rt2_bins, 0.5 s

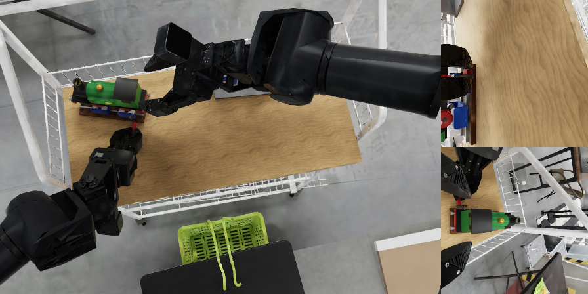R 539 49 207, 28 73 -63, 93 -36 0, 68. L 495 104 78, 66 -27 -70, 37 93 -1, 10. Camera 205 -27 979, 23 -6 -97, -24 -97 0

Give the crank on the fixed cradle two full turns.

0 128 128 128 128 128 128 70 128 128 128 129 128 129 179
